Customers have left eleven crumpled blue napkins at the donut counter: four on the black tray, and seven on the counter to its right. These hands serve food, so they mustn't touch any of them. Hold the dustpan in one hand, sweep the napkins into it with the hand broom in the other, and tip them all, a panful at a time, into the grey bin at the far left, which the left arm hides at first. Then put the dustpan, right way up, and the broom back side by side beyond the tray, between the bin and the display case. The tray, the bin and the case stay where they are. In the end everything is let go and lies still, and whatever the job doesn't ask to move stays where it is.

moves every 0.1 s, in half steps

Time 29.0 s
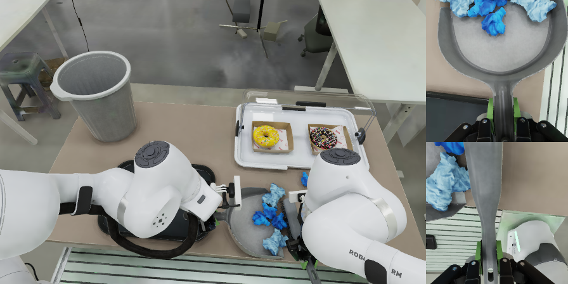C552 R560691299502595470600501509021e618576227 L503689328534594503509500400027e402570265

R429494493499500516490
R452496496499502514490
R472496496499500510490
R478494500499500510490
R484480499499500508490 L498500500500500498490
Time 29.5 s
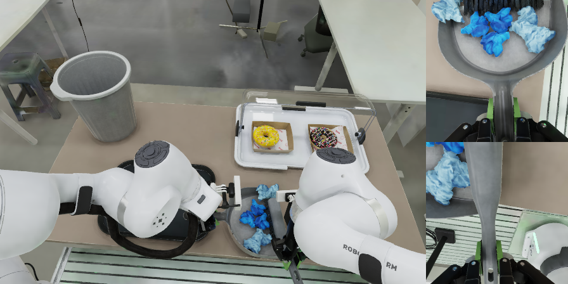C552 R551689298492595469599511508021e618575229 L503689328534594503509500400027e402570265

R494470498 L498498500502500494490
R504446500 L494498498501502488490
R512432499 L492500497501500484490
R512446499 L492500497501500488490
R530462504 L496502498501500488490
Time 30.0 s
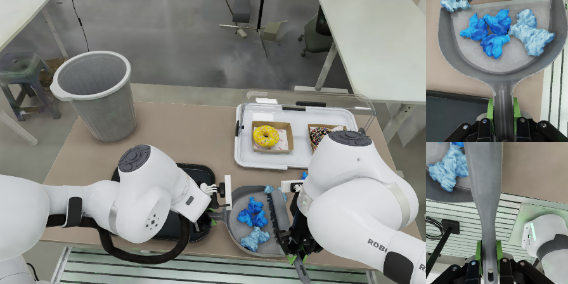C552 R551676298491595469599512508021e622579223 L502689328543590504509500400027e398570265

R549466508 L496504498501500488490
R547464509500500498490 L494508500501500488490e496500504
R551482510e494514472 L498506504501500492490
R557504518502498496490e485506485 L505498512
R568506525500500496490 L503500516502500496490
